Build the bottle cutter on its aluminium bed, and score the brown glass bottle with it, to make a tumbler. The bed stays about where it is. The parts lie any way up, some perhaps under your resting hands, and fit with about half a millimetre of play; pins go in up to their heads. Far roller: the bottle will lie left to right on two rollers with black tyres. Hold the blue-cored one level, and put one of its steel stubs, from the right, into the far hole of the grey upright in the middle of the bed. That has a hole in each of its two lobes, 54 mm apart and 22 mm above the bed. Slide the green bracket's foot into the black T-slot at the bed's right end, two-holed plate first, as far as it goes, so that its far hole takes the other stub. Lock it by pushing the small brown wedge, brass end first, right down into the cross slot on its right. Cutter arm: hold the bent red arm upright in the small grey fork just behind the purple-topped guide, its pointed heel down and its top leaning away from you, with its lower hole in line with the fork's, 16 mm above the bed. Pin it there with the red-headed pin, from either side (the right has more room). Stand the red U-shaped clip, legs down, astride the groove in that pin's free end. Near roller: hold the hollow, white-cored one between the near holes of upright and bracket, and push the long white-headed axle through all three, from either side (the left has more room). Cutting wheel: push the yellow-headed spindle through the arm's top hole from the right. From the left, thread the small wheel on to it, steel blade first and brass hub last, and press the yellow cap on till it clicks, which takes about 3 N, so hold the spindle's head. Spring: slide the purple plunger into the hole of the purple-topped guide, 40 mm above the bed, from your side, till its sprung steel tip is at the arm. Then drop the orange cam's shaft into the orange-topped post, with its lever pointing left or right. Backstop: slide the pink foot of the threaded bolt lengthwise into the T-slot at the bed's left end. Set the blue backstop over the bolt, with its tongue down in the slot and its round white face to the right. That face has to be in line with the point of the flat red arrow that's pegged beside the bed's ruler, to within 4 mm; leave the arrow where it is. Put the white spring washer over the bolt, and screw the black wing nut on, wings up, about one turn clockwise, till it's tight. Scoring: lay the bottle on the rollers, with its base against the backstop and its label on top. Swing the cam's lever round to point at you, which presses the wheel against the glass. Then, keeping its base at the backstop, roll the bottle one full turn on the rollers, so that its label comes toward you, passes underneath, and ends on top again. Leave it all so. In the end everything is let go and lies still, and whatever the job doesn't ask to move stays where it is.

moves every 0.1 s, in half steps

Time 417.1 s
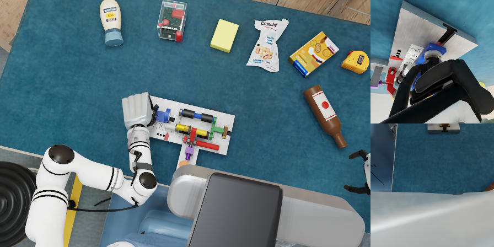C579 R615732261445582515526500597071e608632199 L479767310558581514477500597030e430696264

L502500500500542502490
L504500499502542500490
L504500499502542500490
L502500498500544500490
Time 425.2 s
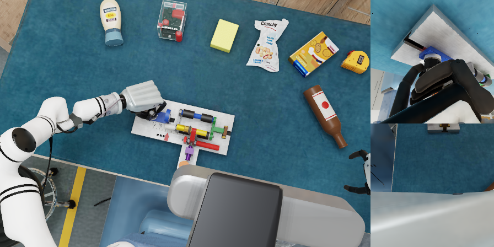C579 R615732261445582515526500597071e608632199 L478768309528581449587500548029e416674270

L503498503
L503498503
L503498503
L503498503
L503498503
L503498503
L503498503
L502498502
L502498502500498500540
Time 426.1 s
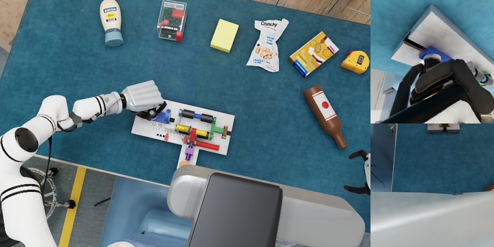C579 R615732261445582515526500597072e608632199 L478768309528581448588500547030e417675270

L502498502500498500540
L500498502500500500540
L498502500500500500522
L498502500500500500514
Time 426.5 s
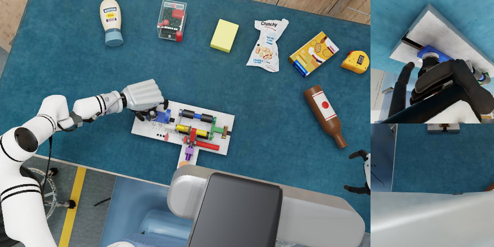C579 R615732261445582515526500597072e608632199 L479767310529581449588499548070e417674270

L498504498500500500507
L496504499500500502505
L497504497500500502505
L498504498498500502505
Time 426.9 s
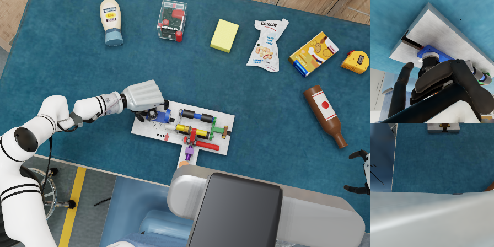C579 R615732261445582515526500597072e608632199 L479767310528581449588499547072e415674269

L496502501498476500500
L496502501500452500500
L496500493493440497500
L499498496493444495500
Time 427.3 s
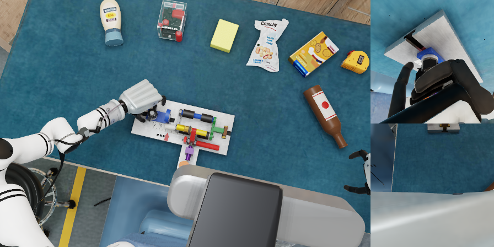C579 R615732261445582515526500597072e608632199 L478768311539584463571498570072e405676263

L502498491489460494500
L505500487488456492500
L502500491495446495500
L499504488492438493500
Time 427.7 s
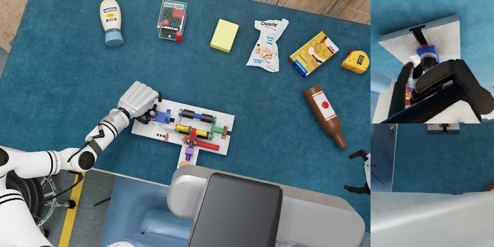C579 R615732261445582515526500597072e608632199 L478767311552582476544498590072e404682260

L499506488493440495500
L502504491496442499500
L505502493498442498500
L507500492499442496500
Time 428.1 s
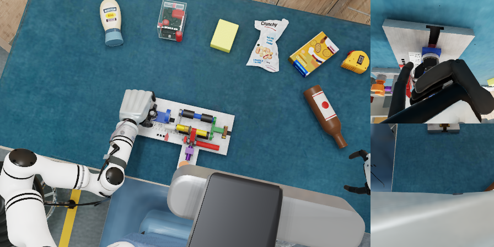C579 R615732261445582515526500597072e608632199 L478767310558581496509499600072e413692260

L505502493500442498500
L503504495500444498475
L503504495500444498475
L503504495498442500487
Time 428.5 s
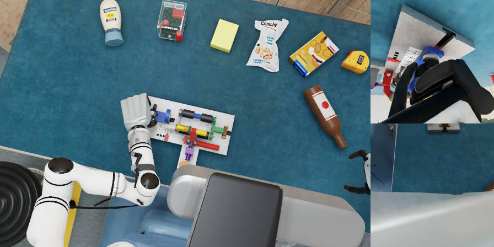C579 R615732261445582515526500597072e608632199 L478768310555581523463499593052e432705256

L505502495498442500500e617510493
L505502497500466498460e570496503
L503500497500492500460
L500502498500500500475
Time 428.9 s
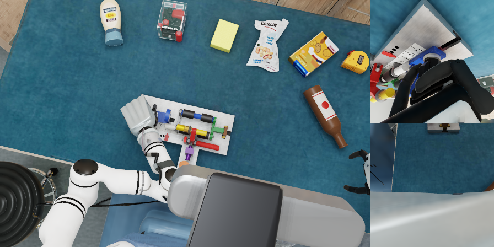C579 R615732261445582515526500597072e608632199 L478768309549580533445499584029e445706255

L502502500500502500475
L500502500500500500475
hold
hold
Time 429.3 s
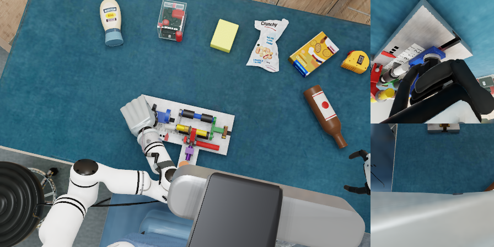C579 R615732261445582515526500597072e608632199 L478768309549581533445499584029e444705256

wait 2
L502500500498518500490
L504500499498534500490
L504502499500542500490
L503502497500542500490e437462530
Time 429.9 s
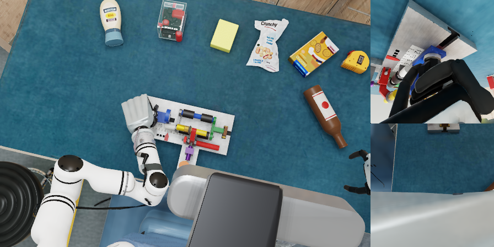C579 R615732261445582515526500597072e608632199 L479768309555581521465500594029e435703258

L503502497500542500490e439454532
L502502498500544502490
L502502498500544500490
L502502498500542500490
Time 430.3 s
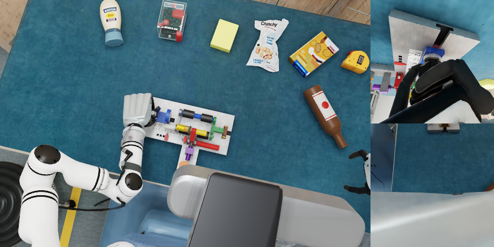C579 R615732261445582515526500597072e608632199 L479768309559581505493499600029e423694263

L502502498500542500490
L501502496498544500490
L501502496498544500490
L501502496500544502490
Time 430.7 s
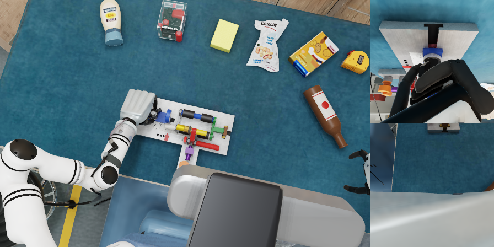C579 R615732261445582515526500597072e608632199 L479768309558580487522500597029e413684265

L500502498500544502490
L499502496500544502490
L499502496500542502490
L500502498500542502490
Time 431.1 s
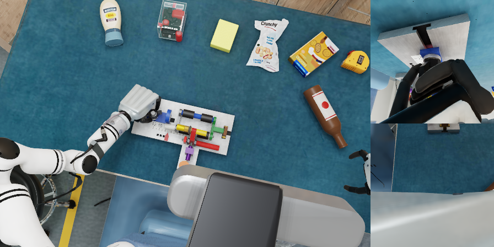C579 R615732261445582515526500597072e608632199 L479768309553580471549500587029e407677264

L498502498503536503490
L498502498503532505490
L496502499501526504490
L496502499503526503490
